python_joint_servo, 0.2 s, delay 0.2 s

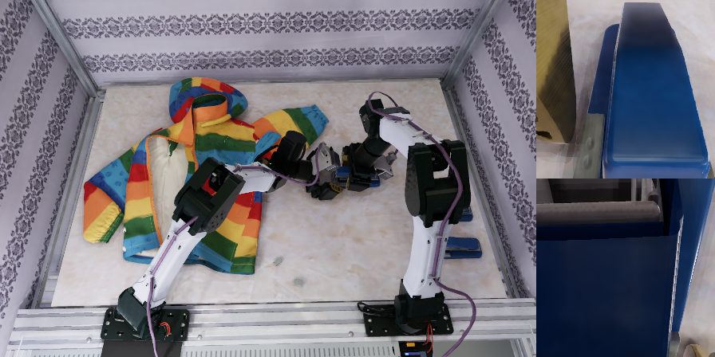R joints 5 120 88 -58 -20 95, 380 -208 26, -6 33 -94, -100 -2 5, 66. L joints -39 146 97 18 43 22, 388 -182 11, 3 -92 -38, -100 -3 1, 85. Camera -150 8 953, 49 1 -87, -2 -100 -1
right.servo_j([0.095, 2.095, 1.530, -1.018, -0.344, 1.657])
right.gripper.move(0.066)
left.servo_j([-0.682, 2.545, 1.694, 0.317, 0.749, 0.386])
left.gripper.move(0.085)

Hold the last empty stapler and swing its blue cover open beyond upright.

right.servo_j([0.101, 2.044, 1.523, -1.010, -0.367, 1.675])
right.gripper.move(0.040)
left.servo_j([-0.682, 2.547, 1.690, 0.313, 0.745, 0.385])
left.gripper.move(0.045)
